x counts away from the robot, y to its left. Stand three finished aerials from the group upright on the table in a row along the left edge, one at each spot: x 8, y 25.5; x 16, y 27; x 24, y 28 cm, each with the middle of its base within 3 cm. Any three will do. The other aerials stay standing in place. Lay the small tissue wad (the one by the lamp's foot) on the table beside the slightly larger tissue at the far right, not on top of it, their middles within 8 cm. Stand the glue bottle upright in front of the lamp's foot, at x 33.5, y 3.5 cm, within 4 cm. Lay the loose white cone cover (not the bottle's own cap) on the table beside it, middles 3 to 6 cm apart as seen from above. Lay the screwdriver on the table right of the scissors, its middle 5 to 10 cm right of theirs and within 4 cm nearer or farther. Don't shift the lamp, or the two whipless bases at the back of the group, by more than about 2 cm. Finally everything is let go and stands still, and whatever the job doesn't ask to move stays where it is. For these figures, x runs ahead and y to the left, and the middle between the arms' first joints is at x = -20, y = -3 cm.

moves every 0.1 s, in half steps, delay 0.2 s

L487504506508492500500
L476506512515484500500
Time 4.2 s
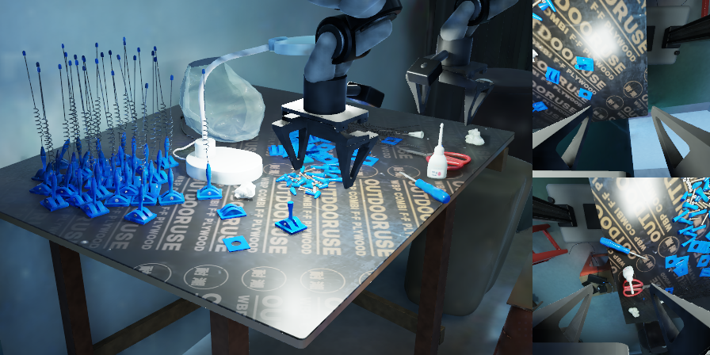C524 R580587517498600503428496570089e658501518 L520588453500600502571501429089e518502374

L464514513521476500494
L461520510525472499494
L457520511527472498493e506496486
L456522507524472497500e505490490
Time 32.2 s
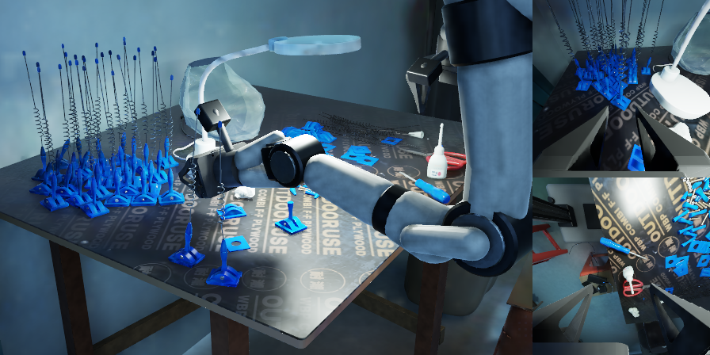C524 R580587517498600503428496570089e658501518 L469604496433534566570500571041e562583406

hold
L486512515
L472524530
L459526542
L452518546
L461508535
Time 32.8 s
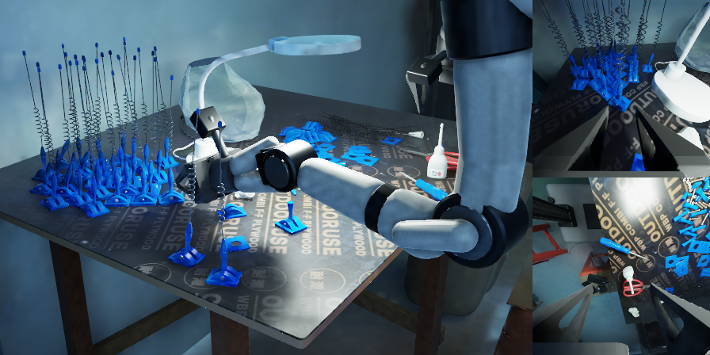C524 R580587517498600503428496570089e658501518 L465609501433535566570500571041e559581410

L472500530
L471500528
L480500517503502501494
L492492509503502501494
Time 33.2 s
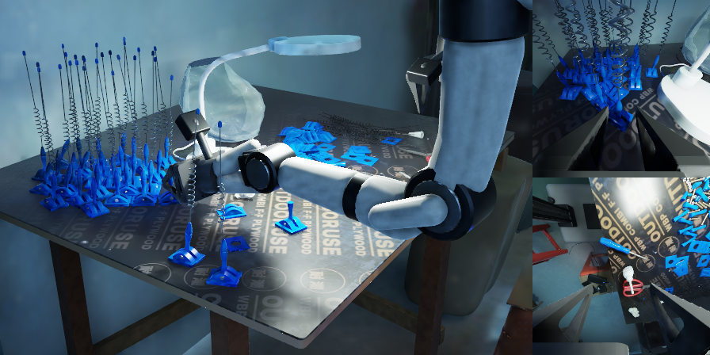C524 R580587517498600503428496570089e658501518 L458612507433535566570500571041e554578417

L498496501500500500488
L499500498500500500488
L499500498500500500488
L499500498500500500488
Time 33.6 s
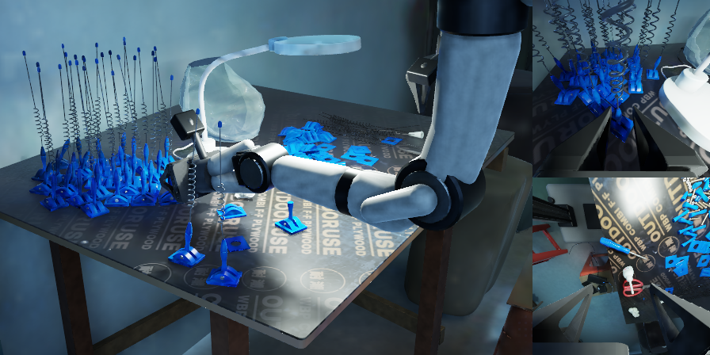C524 R580587517498600503428496570089e658501518 L457612508434535566571500571023e552577419

L499500498500500500488
L499500498500500500491
L497500499500500500493
L497500499500500500495
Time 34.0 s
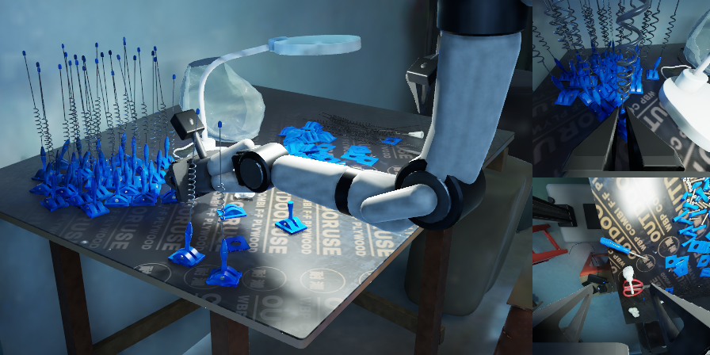C524 R580587517498600503428496570089e658501518 L457611508433534566571500571010e552577419

L500502500500500500494
L502502499500500500504
hold
L504488499
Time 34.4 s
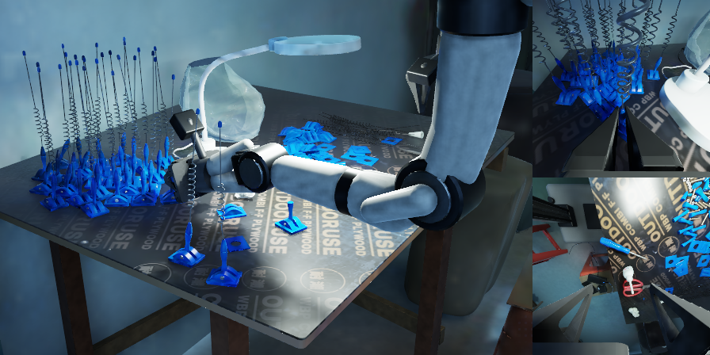C524 R580587517498600503428496570089e658501518 L457611508433534566570500571010e552577419

L505474496
L516462485
L525464473
L523486480
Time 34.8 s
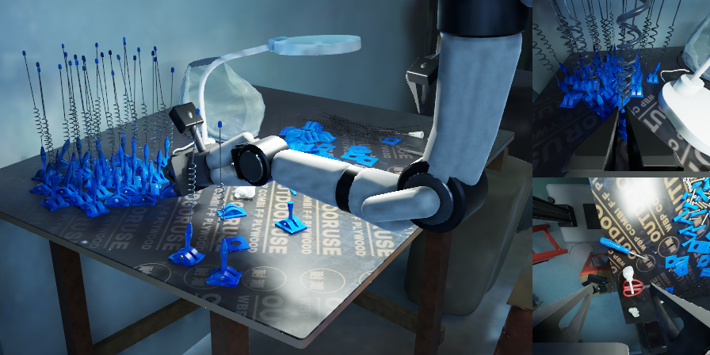C524 R580587517498600503428496570089e658501518 L458604506433533566570500571010e553578417

L514508491
L508508500
L506506500
L506508500
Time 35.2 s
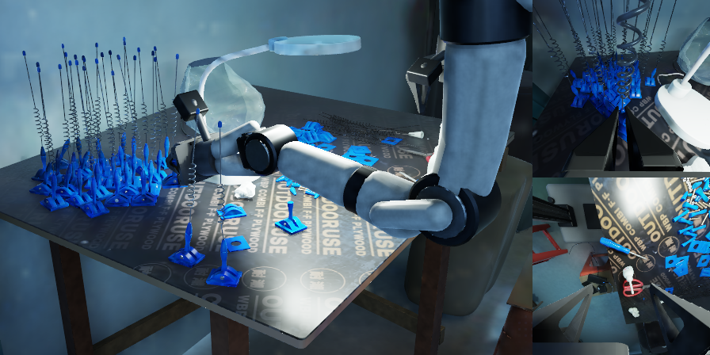C524 R580587517498600503428496570089e658501518 L459602504433533566570500571010e555579415

L506506500
L504504501
L502504499
hold
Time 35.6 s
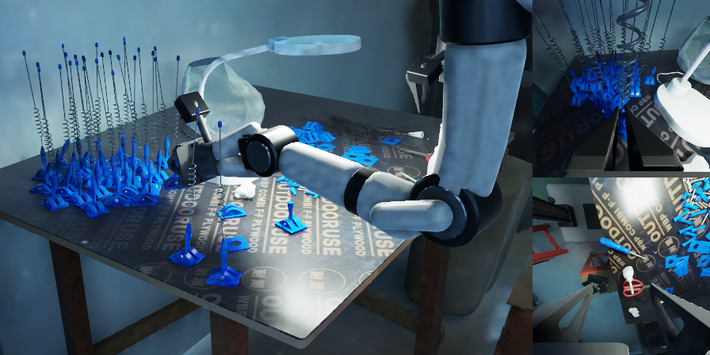C524 R580587517498600503428496570089e658501518 L460603504433533566570500571010e556580414

hold
L521498479500504500500
L541496458500506500500
L532506463
L537514463499506498500
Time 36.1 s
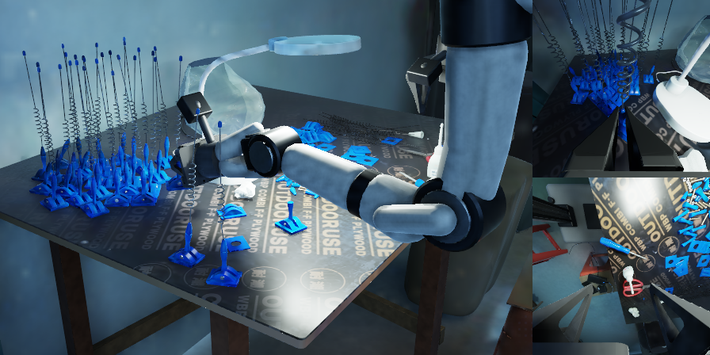C524 R580587517498600503428496570089e658501518 L463601500433533567571500570010e558581410

L544502459500510500500
L552500444500510500500
L534510460497506497500
L534508462499510498500
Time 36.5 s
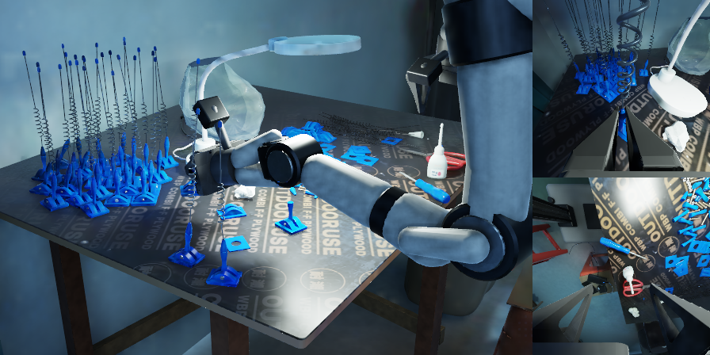C524 R580587517498600503428496570089e658501518 L473603492438534571575500566010e564584399

L538494455501514502500
L548500439499514503500
L532510463497508499500
L533504465500512500500
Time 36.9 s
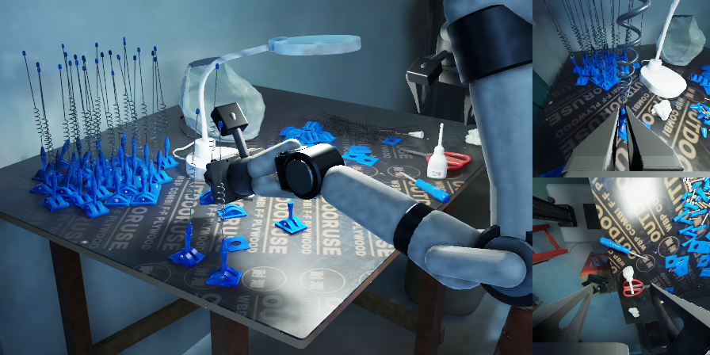C524 R580587517498600503428496570089e658501518 L481603484444534575580500560010e570584388

L541492458501520502500
L551498442499522503500
L559512446497526499500
L560506450500530500500e517470419
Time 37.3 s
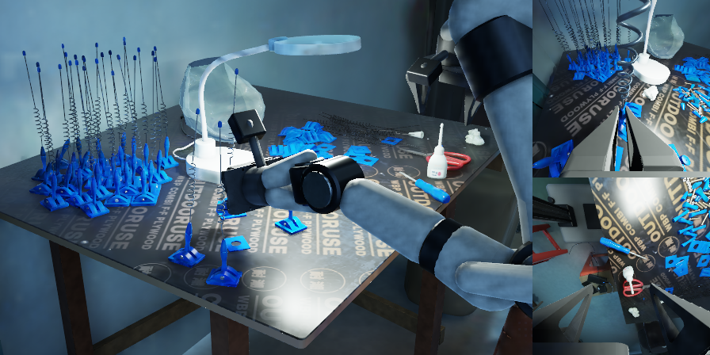C524 R580587517498600503428496570089e658501518 L490603475454534582587499549010e574582376

L546502459499526503500e506470433
L550502459498526501500
L555500456500530500500
L546502460500524500500
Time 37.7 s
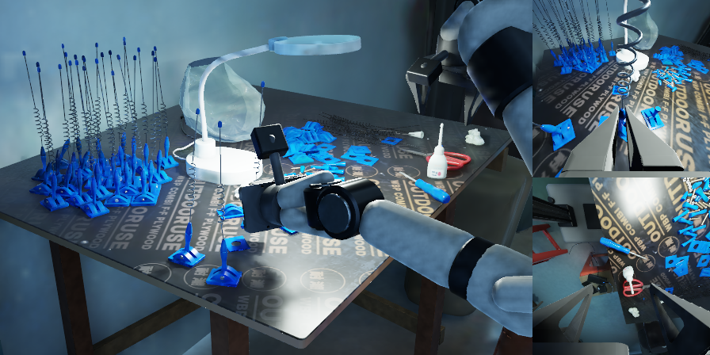C524 R580587517498600503428496570089e658501518 L498603468468534588594499534010e578577365

L545506457498524501500
L545498450501528502500e515466453
L539502450499524503500e514466458
L522510443498518501500
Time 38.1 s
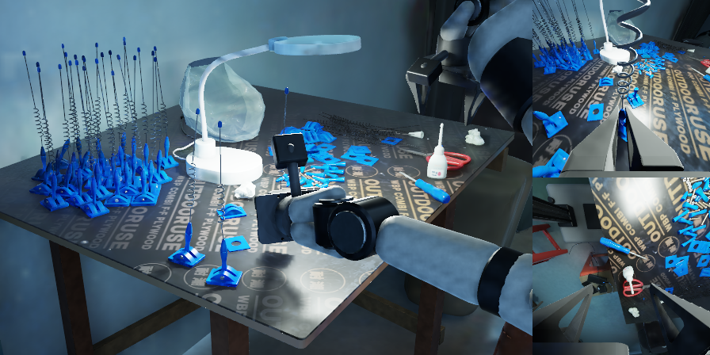C524 R580587517498600503428496570089e658501518 L508603458486534593599500514010e582572356

L500508431500512500500
L486510423498510501500
L485512431499506498500
L475508441e523510514
